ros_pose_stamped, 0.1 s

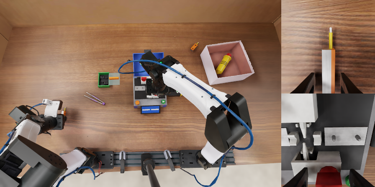R 293 -47 89, -1 0 -100, -1 -100 0, 49. L 188 412 16, 33 -3 -94, -6 -100 1, 30. Camera 63 31 787, 31 -1 -95, -1 -100 0
right_pose: {position: {x: 0.2928, y: -0.0467, z: 0.0893}, orientation: {x: -1.000, y: 0.004, z: 0.004, w: 0.001}}
right_gripper: {position: 0.0488}
left_pose: {position: {x: 0.1879, y: 0.4116, z: 0.0161}, orientation: {x: 0.985, y: -0.027, z: 0.170, w: 0.011}}
left_gripper: {position: 0.0304}

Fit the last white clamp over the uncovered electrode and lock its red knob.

right_pose: {position: {x: 0.2954, y: -0.0450, z: 0.1123}, orientation: {x: -1.000, y: -0.001, z: -0.013, w: 0.010}}
right_gripper: {position: 0.0496}
left_pose: {position: {x: 0.1878, y: 0.4114, z: 0.0160}, orientation: {x: 0.985, y: -0.027, z: 0.170, w: 0.012}}
left_gripper: {position: 0.0306}
